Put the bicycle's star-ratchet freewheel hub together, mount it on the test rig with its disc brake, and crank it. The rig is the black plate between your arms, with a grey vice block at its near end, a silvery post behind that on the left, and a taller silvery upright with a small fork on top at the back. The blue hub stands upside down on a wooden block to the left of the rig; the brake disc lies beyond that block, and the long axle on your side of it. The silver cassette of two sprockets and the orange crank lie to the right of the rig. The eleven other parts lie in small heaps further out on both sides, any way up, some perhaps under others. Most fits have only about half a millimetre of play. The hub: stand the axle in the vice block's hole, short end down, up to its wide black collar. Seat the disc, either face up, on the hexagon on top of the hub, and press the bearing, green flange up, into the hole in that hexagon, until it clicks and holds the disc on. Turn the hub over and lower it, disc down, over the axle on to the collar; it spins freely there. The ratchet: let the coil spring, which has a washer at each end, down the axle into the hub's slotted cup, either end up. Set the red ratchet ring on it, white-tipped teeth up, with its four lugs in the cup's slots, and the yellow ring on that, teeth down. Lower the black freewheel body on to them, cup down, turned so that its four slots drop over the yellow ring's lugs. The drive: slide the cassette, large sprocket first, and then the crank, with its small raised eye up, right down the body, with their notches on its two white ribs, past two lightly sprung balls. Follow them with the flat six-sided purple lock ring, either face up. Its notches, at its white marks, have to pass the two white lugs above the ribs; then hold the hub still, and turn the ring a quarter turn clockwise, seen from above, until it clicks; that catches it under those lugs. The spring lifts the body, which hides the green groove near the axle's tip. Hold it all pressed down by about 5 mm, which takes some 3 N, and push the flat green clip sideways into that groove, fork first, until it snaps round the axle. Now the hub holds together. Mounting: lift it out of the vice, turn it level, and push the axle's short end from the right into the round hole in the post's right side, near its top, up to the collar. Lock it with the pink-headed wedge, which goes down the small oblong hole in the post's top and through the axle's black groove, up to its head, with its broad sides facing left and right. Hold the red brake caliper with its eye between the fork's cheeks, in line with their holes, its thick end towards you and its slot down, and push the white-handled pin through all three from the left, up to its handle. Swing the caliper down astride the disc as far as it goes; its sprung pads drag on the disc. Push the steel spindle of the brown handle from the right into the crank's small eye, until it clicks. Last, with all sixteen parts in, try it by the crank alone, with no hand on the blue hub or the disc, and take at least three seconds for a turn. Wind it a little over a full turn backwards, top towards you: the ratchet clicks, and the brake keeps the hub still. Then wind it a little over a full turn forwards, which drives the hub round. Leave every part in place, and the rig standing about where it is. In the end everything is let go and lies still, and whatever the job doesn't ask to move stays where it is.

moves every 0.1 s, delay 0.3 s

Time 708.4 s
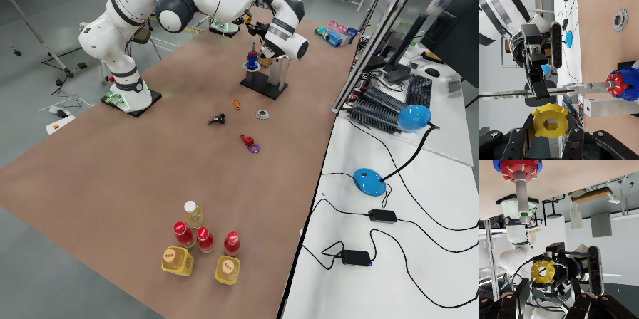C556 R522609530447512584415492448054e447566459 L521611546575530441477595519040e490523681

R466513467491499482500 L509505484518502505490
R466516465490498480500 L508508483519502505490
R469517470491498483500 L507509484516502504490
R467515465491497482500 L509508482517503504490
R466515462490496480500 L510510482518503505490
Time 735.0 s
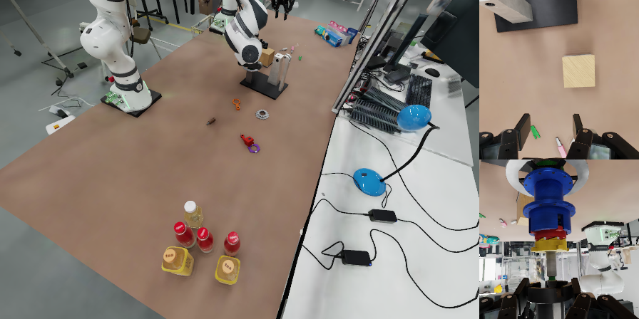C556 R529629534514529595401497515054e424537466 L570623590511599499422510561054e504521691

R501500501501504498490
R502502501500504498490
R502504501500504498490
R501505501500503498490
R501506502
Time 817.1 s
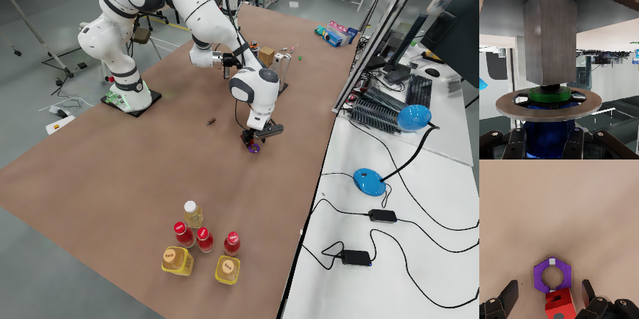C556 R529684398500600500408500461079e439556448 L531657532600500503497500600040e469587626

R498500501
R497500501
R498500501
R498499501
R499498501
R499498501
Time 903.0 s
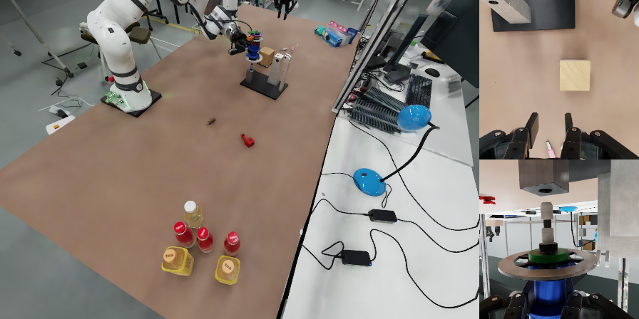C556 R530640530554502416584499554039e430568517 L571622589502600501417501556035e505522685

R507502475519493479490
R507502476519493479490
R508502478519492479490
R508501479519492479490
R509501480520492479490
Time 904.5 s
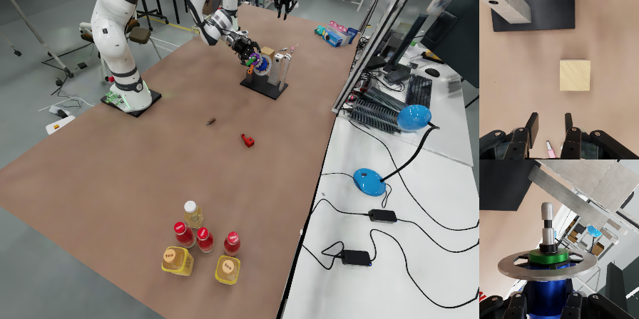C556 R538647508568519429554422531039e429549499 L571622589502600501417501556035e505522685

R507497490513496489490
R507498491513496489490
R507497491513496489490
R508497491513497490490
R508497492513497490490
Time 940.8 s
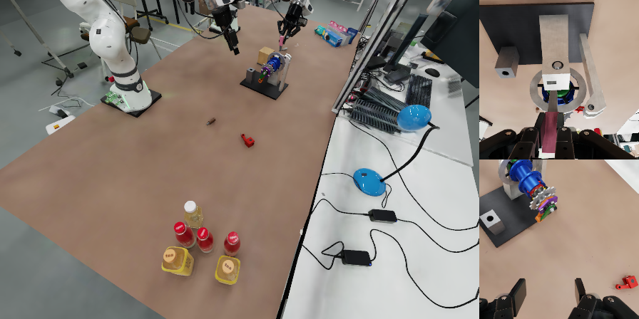C556 R502620484539592493532479408063e367520465 L565631534465571439585496448018e520537661

L501498502
L501497502
L501494502
L502491501
L502489501
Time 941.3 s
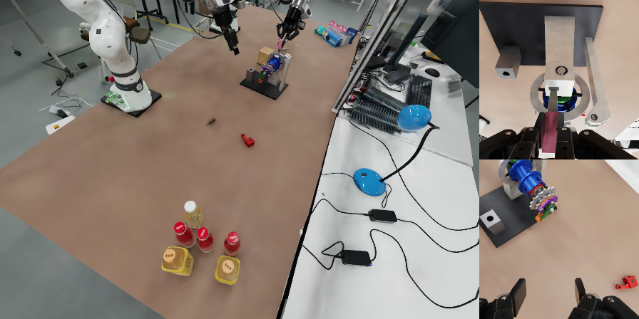C556 R502620484539592493532479408063e367520465 L564635533465572440586501450018e521539659

L502488501
L502488501
L502488501
L502489501
L501491502
L500493504
L499495504
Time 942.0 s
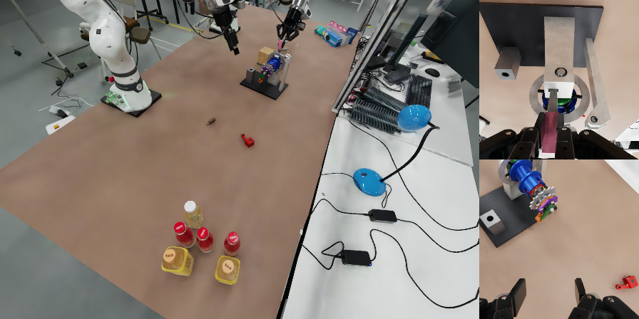C556 R502620484539592493532479408063e367520465 L565635533465572440586500450018e521539658

L498497504
L497500504
L496501504
L496502504
L497502504
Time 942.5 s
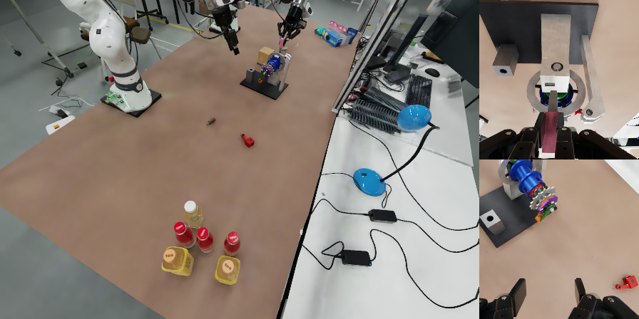C556 R502620484539592493532479408063e367520465 L566632532465571439587499450018e521538659

L498501503
L499500502
hold
hold
hold
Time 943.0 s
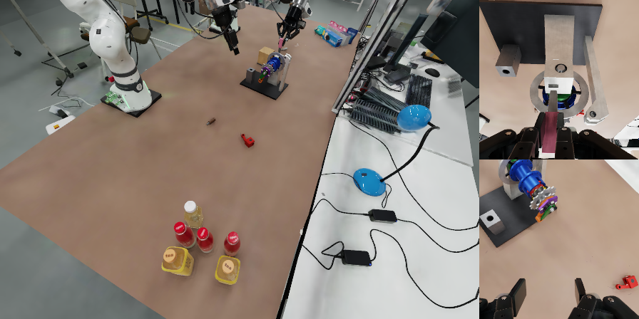C556 R502620484539592493532479408063e367520465 L565633533465571439587501450018e521538659

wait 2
L500502500496501502490
L500504500491502503490
L500507500491502503490
L501511500493501502490
L501509498495501500490
L501506495496501500490
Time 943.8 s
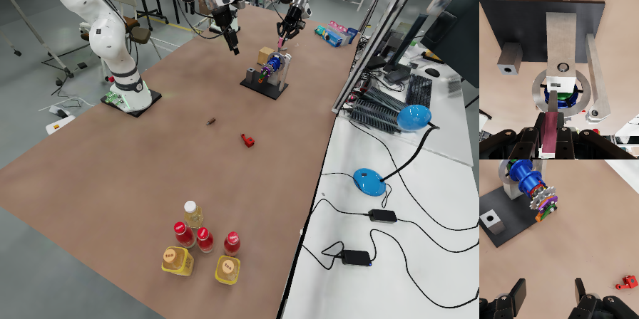C556 R502620484539592493532479408063e367520465 L564633534463568437586501449018e521538660

L501503493497500500490
L502503493
L503505493
L503506494
L503507494
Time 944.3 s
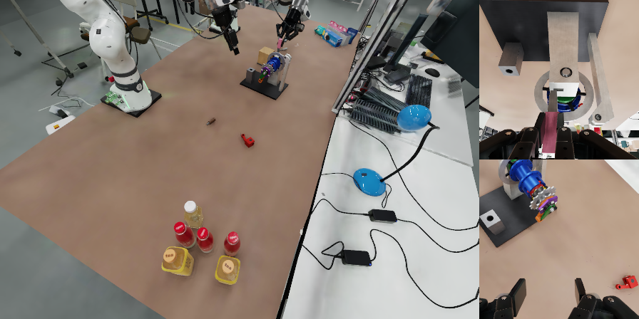C556 R502620484539592493532479408063e367520465 L564634535461566436586501449018e522538661

L503507494
L503506493
L503505492
L504504494
L505504495
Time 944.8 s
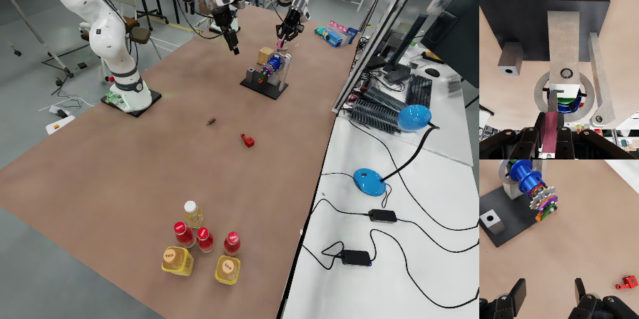C556 R502620484539592493532479408063e367520465 L563635535461565435586501449018e522538660

L506504496
L507505498
L506505496
L504506495
L503506494
L503506494
L503506494
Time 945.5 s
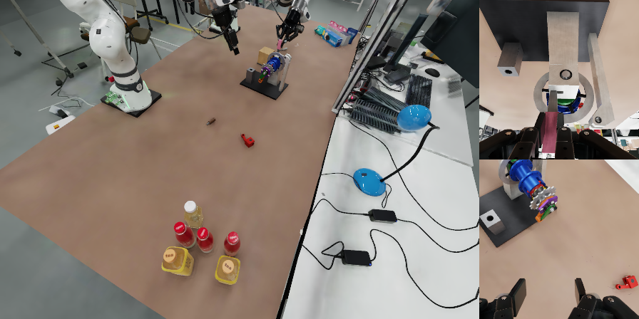C556 R502620484539592493532479408063e367520465 L564636535461565435586501449018e522539660

L503506494
L503506494
L503506495
L503506496
L503506496
L503506497
L503506498
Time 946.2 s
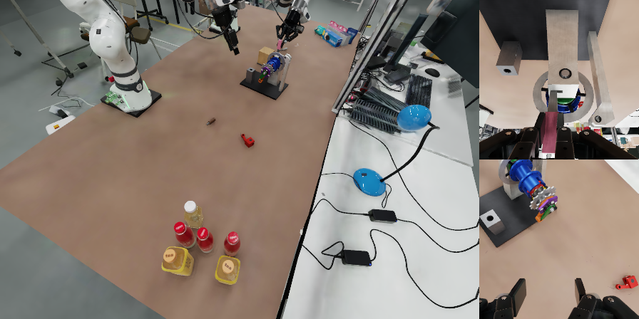C556 R502620484539592493532479408063e367520465 L564636535461564434586500449018e523539660

L503505499
L501502500
L501495500
L500494500
L500494500
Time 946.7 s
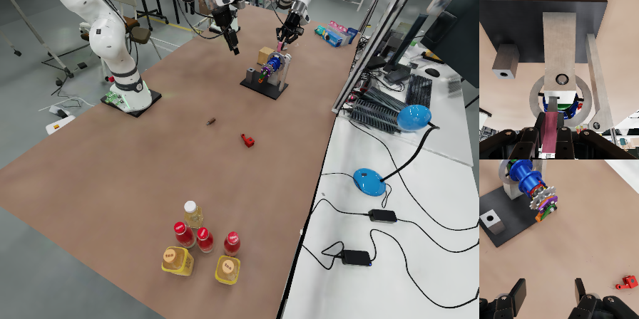C556 R502620484539592493532479408063e367520465 L564638534461565434586500449018e523540659

L500494500
L500494500
L500494500
L500494501
L500495501
L499495501
L498497502
L498498502
L498498502
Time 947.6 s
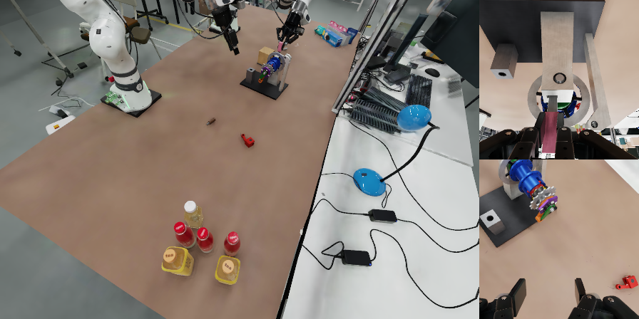C556 R502620484539592493532479408063e367520465 L565638533462565434586499449018e523540659

L498499502
L498499502
L498499502
L498500502
L498501502
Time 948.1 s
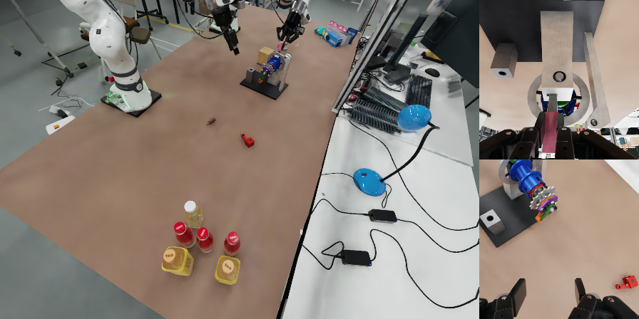C556 R502620484539592493532479408063e367520465 L565637533462565434586499449018e523540659

L498502502
L498503502
L498503502
L497503501
L497502501
L497501500
L497499499
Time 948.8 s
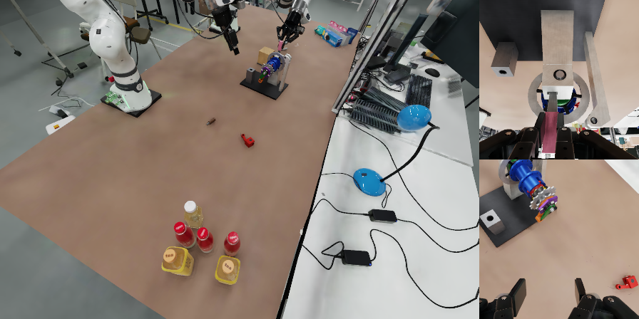C556 R502620484539592493532479408063e367520465 L565637533462565434586499449018e523540659

L497499498
L497498498
L498498498
L500499498
L501499498
L502499499
L501500498
L499500498
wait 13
L500503498
L500505499
L500507499
L500510499
L500512499
L501514500
L501517500
L501518500
L500519500
L500519501
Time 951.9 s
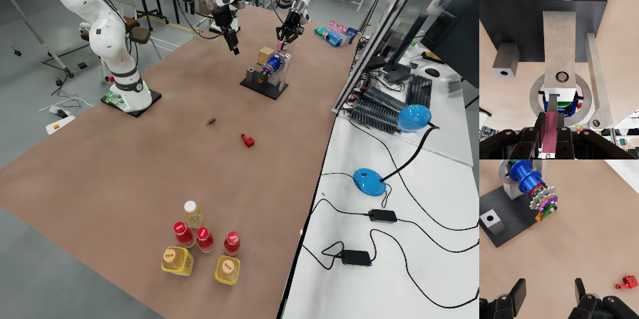C556 R502620484539592493532479408063e367520465 L564638534462565434586500449018e523540659

L500519501
L500521501
L500522501
L500524501
L500523501
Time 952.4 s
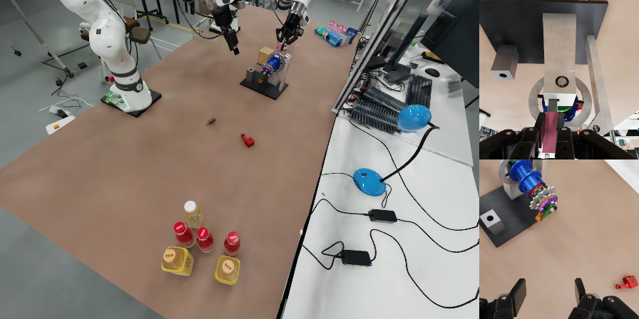C556 R502620484539592493532479408063e367520465 L564639533462565434586500450018e523540658

L500522501
L500521501
L500520501
L500520501
L500520501
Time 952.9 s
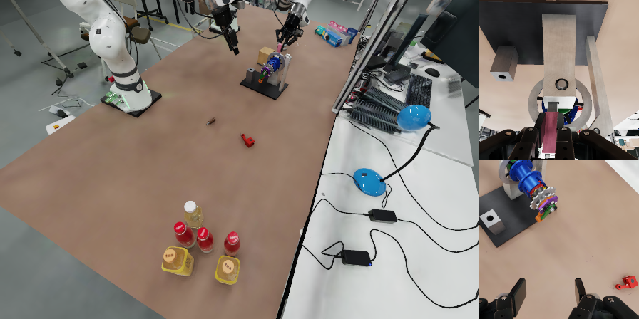C556 R502620484539592493532479408063e367520465 L565640533462565434586500450018e524541658

L500519501
L500518501
L500517501
L500517501
L500516501
L499516501
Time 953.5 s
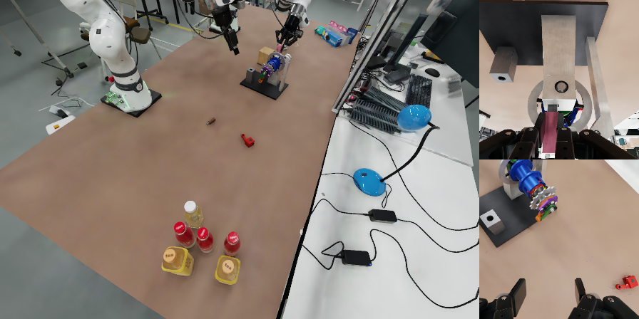C556 R502620484539592493532479408063e367520465 L565641533462564434586499450018e524541658

L500516502
L499516501
L499516502
L499515502
L499515502
L499515502
L499515502
L499515502
L499515502
L500510501
L500504501
L500499501
L500493501
L500493501
L500493501
L500494500500501500490
L500494500
L500494499498501501490
L501495499
L501495499498500502490
L501495499
L501495499
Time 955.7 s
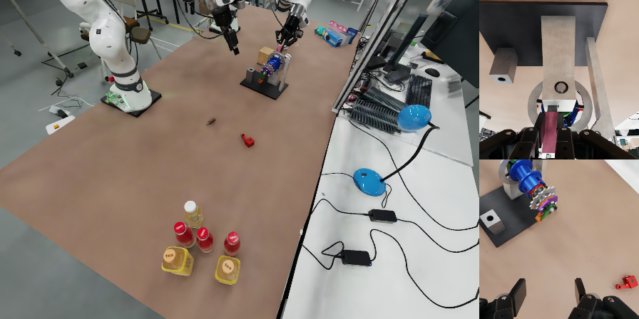C556 R502620484539592493532479408063e367520465 L565642533462565434586499449018e524541658

L501495498
L501496498
L501497498
L501498498
L501498498
L501499498
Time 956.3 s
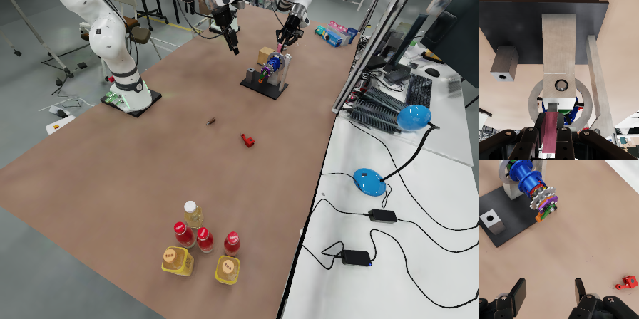C556 R502620484539592493532479408063e367520465 L565641533460564434586500449018e525541658

L501499498
L500499498
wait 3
L500500498
L500501498
L500501497
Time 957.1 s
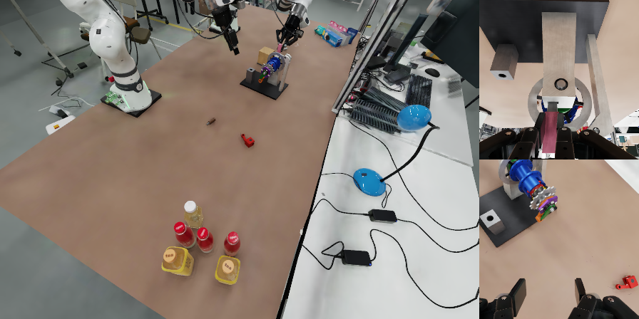C556 R502620484539592493532479408063e367520465 L565640533460563433586500449018e525541658

L500502497
L500504497
L500506497
L500508497
L500510498
L500512498
L499514499
L499517500
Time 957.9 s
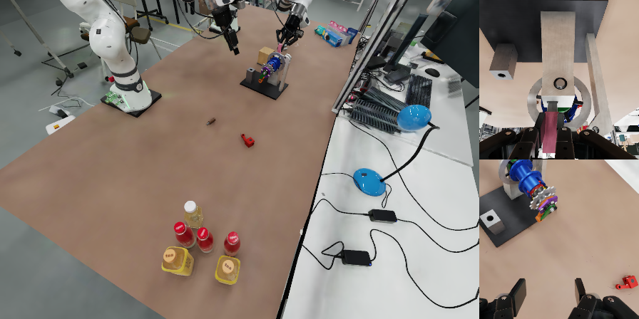C556 R502620484539592493532479408063e367520465 L565640533460562433586500449018e525541658

L499519500502501499490
L499519501
L499519501
L499519501
L499519501
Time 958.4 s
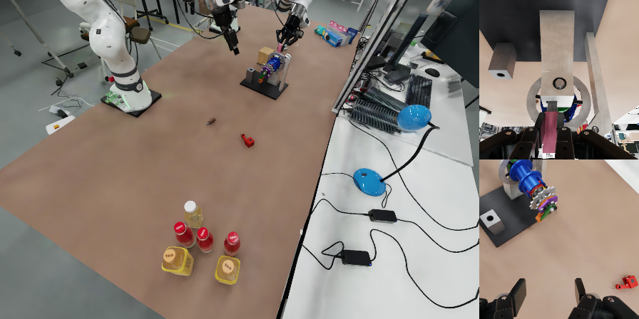C556 R502620484539592493532479408063e367520465 L565640533460562432586499449018e525541658

L499519501
L499518501
L499517501
L499517501
L499517501
L499517501
L499517501
L499517501
L499517501
L499517501
L499517501
L499517501
L499512501
L499507501
L499503501503500499490
L499498501503500499490
L499498501503500499490
L499498502503500499490
L499498502503500499490
L499498501503500499490
L499500501503500499490
L499502501503500499490
L499503501
L499505501
L499507501
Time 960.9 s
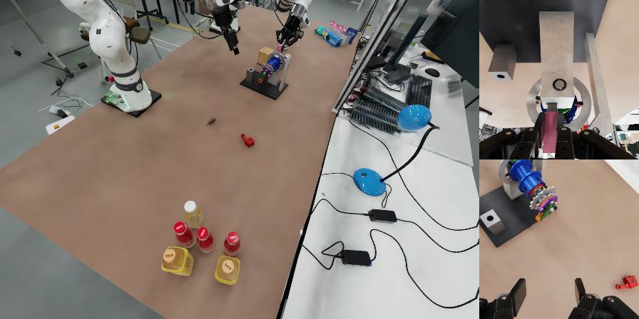C556 R502620484539592493532479408063e367520465 L565641533460562433585499448018e525542658

L499508501
L499510501
L499513501
L499515501
L499517501
L499517501
L499517501
L499517501
L499517501
L499517501
L499517501
L499517501
L499517501
L499517501
L499517501
L499517501
L499516501
L499516501
L498508502
L498500502
L498500502503499499514
L498500502503499499508
L498500502503499499508
L502501503
L505501506
L506501507
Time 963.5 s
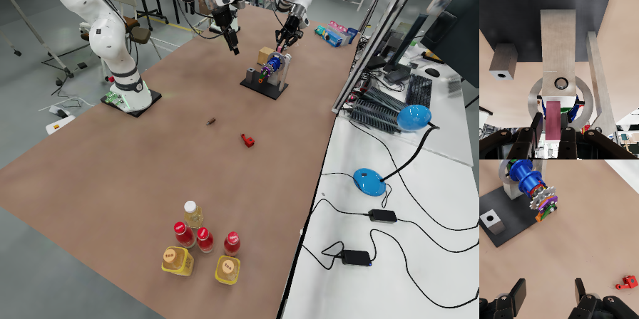C556 R502620484539592493532479408063e367520465 L563641532460562433585499448025e525542658

L505500507
L504499506
L503499505
L501499504
L499499503
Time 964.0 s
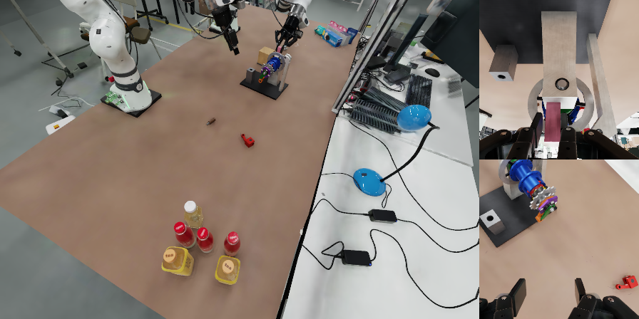C556 R502620484539592493532479408063e367520465 L564641532461564434586499448025e524542657

L498500502
L497501502
L497501502
L498501501
hold
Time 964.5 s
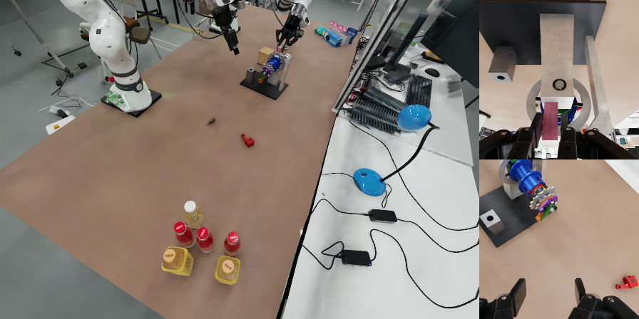C556 R502620484539592493532479408063e367520465 L565641533461564434586499449025e524541658

hold
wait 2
R501506492504507499500 L501500500499500500508
R502512485509514498500 L500500500499500500508
R503516479512518497528 L506491510500501500511
R502520478514519498528 L512482521500501500505
